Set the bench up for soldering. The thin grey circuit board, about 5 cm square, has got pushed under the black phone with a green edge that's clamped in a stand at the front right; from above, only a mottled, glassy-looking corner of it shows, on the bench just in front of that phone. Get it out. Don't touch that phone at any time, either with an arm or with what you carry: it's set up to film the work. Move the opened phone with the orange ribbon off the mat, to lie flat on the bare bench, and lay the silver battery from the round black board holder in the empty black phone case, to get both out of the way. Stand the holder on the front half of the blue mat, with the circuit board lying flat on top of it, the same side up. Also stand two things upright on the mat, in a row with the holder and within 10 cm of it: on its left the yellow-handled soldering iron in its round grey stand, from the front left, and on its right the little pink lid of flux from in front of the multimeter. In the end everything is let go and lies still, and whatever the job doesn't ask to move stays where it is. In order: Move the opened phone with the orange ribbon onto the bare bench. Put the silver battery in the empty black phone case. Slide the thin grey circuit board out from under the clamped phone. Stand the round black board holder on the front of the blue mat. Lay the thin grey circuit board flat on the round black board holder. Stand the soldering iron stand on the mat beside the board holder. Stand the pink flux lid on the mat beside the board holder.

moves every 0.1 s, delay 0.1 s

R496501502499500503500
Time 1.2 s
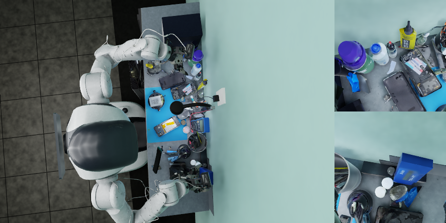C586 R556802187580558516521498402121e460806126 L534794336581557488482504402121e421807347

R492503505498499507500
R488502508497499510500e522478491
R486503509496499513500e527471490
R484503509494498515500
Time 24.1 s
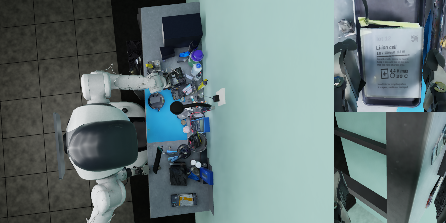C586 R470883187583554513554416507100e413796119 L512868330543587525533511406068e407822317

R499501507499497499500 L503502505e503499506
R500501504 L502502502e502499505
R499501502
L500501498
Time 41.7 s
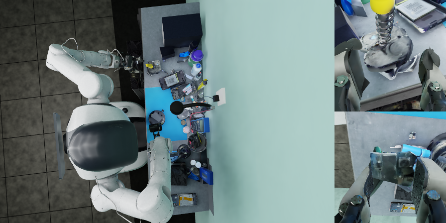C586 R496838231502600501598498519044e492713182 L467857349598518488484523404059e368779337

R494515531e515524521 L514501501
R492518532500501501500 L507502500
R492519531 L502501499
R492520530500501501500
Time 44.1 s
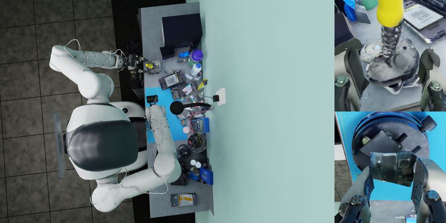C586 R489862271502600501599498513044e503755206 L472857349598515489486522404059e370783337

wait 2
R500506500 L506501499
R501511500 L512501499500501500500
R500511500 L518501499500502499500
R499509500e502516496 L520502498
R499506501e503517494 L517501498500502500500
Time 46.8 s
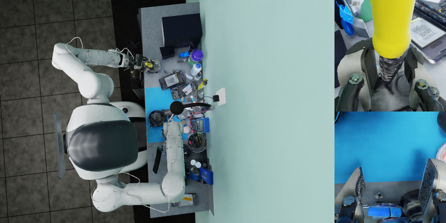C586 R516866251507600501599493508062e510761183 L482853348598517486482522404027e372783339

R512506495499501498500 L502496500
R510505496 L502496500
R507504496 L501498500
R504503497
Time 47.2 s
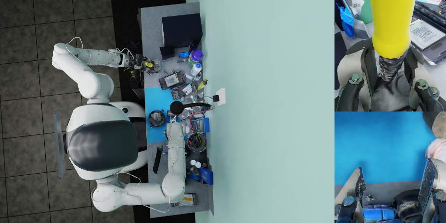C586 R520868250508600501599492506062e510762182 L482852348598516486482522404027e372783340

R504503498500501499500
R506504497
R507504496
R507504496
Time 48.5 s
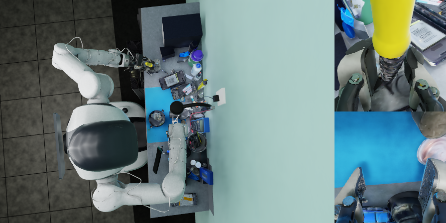C586 R523870249509600501599491505062e510763182 L483852348598516486482523404027e372783339

hold
R504504501 L500500494
R507508502 L499500487
R507510503 L498499478
R506511502 L497500473
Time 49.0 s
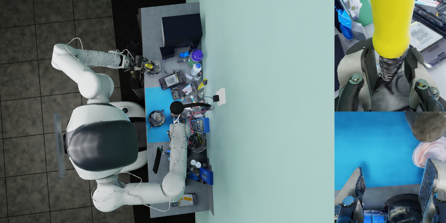C586 R525871249509600501599491505062e509765182 L483852345598515486483523404027e371784338

R503509501 L497499467
R501507501 L497499464
R500505501 L498499463499502500490
R500504500 L499500463
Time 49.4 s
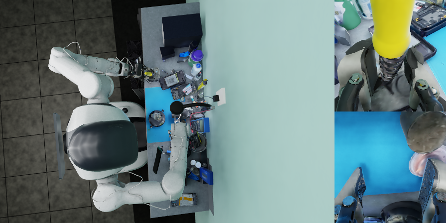C586 R526874249509600501599491505062e509767184 L482852332598515485482523404027e369784334

R499503500 L500500464499504500490
R499503500 L501500463499505500490
R499503500 L503500464499506500490
R499503500 L504500463499508500490
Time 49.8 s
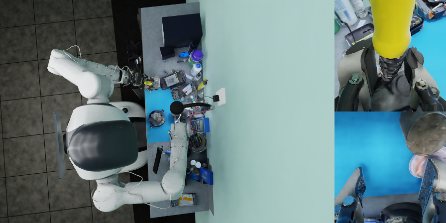C586 R527875249509600501599491505063e509767184 L482852320597516481477524405027e368785332

R494502500 L506501463499510500490
R489502499 L507501463499511500490
R482502498 L507500466500510500490
R478502497 L506500468500510500490
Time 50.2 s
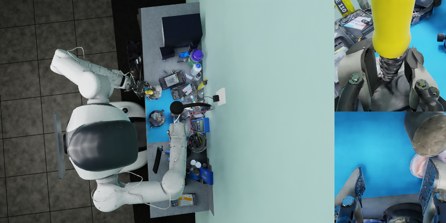C586 R525875250510599501599490505064e509767184 L484853304593516467464523410027e370788334

R476502496 L505502475499508499490
R476502495 L504505481499506499490
R478503494e500506494 L502508489500503500490
R480503494e500507495 L500508494
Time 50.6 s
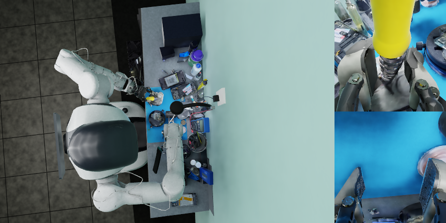C586 R516875249510599501599490505064e509767182 L486855295589515457455523414027e374792335

R486501499 L500507497
R490499500 L500506498
R494500499 L500504499
R496500499 L500503499
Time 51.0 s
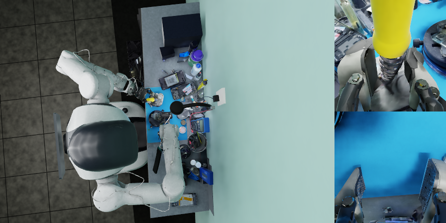C586 R511876248509600501599491505064e509768181 L486857294589515457454523414027e375794334

R498500500 L500501499499501500532
R498500500 L500500499499501500532
R500493500 L499501499500500501526
R502486500 L498502499500500501507
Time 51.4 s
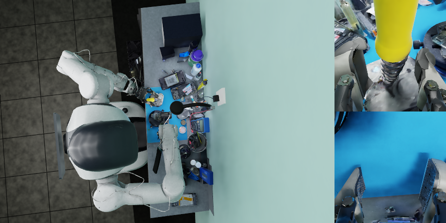C586 R510875247509600501599491505064e509768181 L486857294589514456454523414053e375794334

R513486501500501501500 L491501503
R521490502500501502500 L484500507
R525493502500501503500 L478496511
R523494502 L476492512
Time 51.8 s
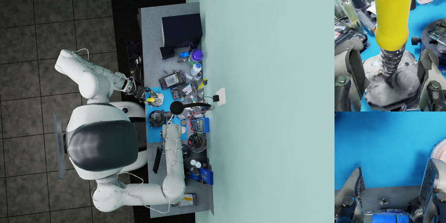C586 R514871248506600501600494506064e509766180 L482856296589514456454523414057e373791335

R517496502500501501500 L482494508
R510497501e500504499 L488493505
R506498502e500505499 L490489504
R504499501500500501500 L491489504
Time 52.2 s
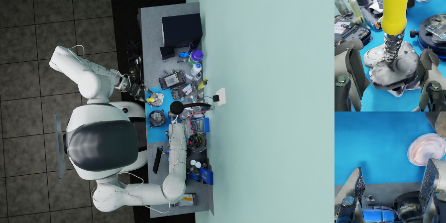C586 R520870248504600500600496505064e509766180 L476853299589515456454523414057e370784336

R504499500 L492491503
R503499501 L494493502
L496497501
L497497501
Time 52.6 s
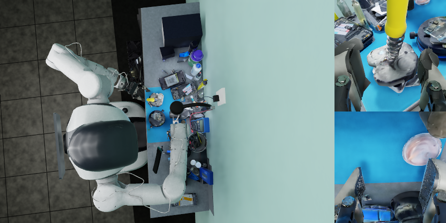C586 R522870248503600500600497505064e509767180 L473849300589515456454523414057e369780337

L497496502
L497495502
L497495501
L496495501
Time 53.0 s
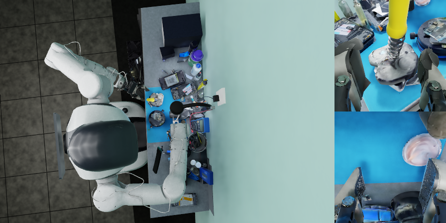C586 R522870248503600500600497505064e509767180 L472848301589515456454523414057e368778338

L497497501
hold
hold
hold
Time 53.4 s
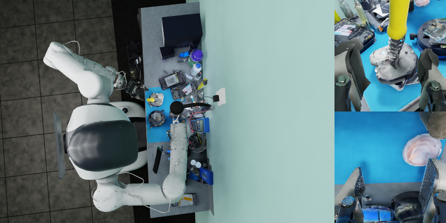C586 R522870249503600500600497505064e509767180 L472847301589515456454523414057e368776338

R498507500500500497500
R495514501500500494500
R492515500500500496500
R494512500
R499508500
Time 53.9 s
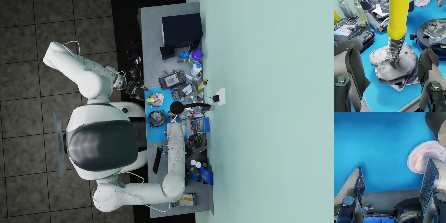C586 R520873249509600500600491505064e509769181 L471847301589515456454523414057e368776338

R500506500
R500505499
R500504499
R500504499
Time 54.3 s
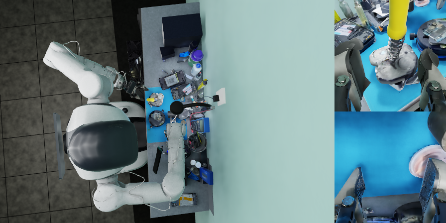C586 R520875249509600501599491505064e509770182 L471847301589515456454523414057e368776338

R499504499
R494504498
R489504497
R482504496
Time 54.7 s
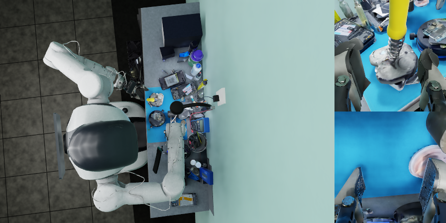C586 R520875249510599501599490504064e509770182 L471847301589515456454523414057e368776338

R479504494
R482504494
R485504494
R488504494
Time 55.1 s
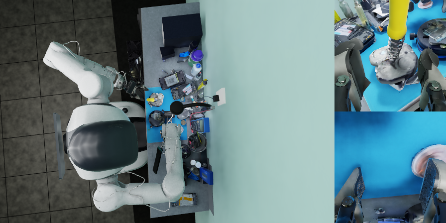C586 R515875249510599502599490504064e509770181 L471847301589515456454523414057e368776338

R490504494e499506495
R493504494e499506496
R494504496
R498495497
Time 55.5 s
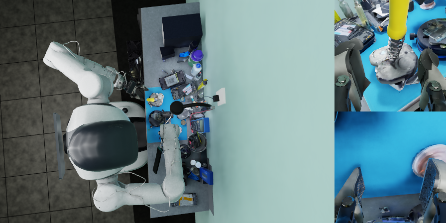C586 R513875249510599501599490505064e509770180 L471847301589515456454523414057e368776338

R502487497
R512487500500500502500
R518491502
R518495501500501501500
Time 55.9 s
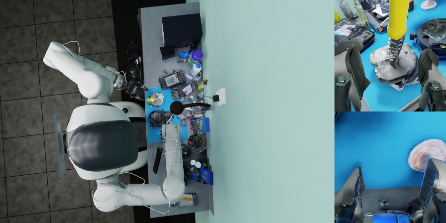C586 R514872248507600501600493505064e509769179 L471847301589515456454523414057e368776338

R514497500500500502500
R512497501
R507498501
R506498501500501501500
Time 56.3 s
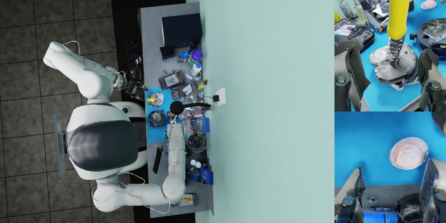C586 R519871248505600500600495505064e509768179 L471847301589515456454523414057e368776338

R506498500
R508498501
R507498501500500501500
R506498501
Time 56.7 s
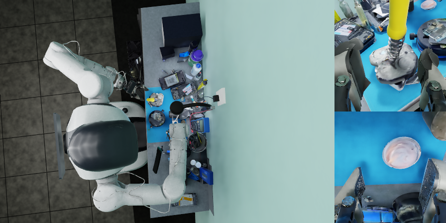C586 R521870249503600500600497505064e509768179 L471847301589515456454523414057e368776338

R504499500
hold
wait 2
R503506501
R506512502
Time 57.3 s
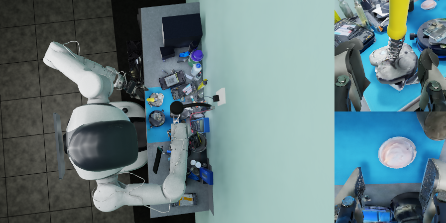C586 R523870249503600500600497505064e509769180 L471847301589515456454523414057e368776338

R503516501
R500515500
R499512499
R499509499
